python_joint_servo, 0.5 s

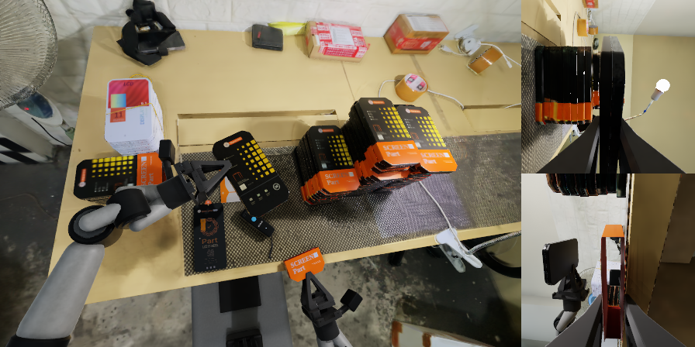R joints 40 66 -46 -113 122 -37 -71, 187 -155 5, 98 20 9, 9 1 -100, 16. L joints 5 35 -13 -105 108 49 -12, 438 34 159, 42 -91 0, 1 1 100, 14. Camera 264 40 583, 34 -17 -93, -12 -98 14
right.servo_j([0.691, 1.147, -0.807, -1.972, 2.128, -0.643, -1.242])
right.gripper.move(0.016)
left.servo_j([0.083, 0.609, -0.229, -1.827, 1.893, 0.859, -0.209])
left.gripper.move(0.014)

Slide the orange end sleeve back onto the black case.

right.servo_j([0.658, 1.381, -0.929, -2.291, 2.087, -0.799, -1.098])
right.gripper.move(0.013)
left.gripper.move(0.000)
